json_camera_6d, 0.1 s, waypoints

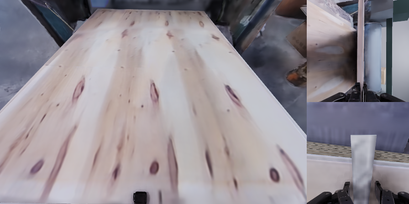R 348 243 717, -47 33 82, 8 94 -34, 48. L -23 185 257, 1 -74 67, 2 -67 -74, 6. Camera 866, 1 -34 -94
{"right": {"position": [0.348, 0.243, 0.717], "rotation": [0.877, 0.094, 0.472, 0.080, 0.938, -0.337], "gripper": 0.048}, "left": {"position": [-0.023, 0.185, 0.257], "rotation": [-1.000, -0.019, -0.010, 0.020, -0.670, -0.742], "gripper": 0.006}}

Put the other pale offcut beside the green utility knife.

{"right": {"position": [0.349, 0.246, 0.724], "rotation": [0.876, 0.109, 0.470, 0.065, 0.939, -0.339], "gripper": 0.048}, "left": {"position": [-0.023, 0.184, 0.256], "rotation": [-1.000, -0.018, -0.006, 0.017, -0.662, -0.750], "gripper": 0.000}}
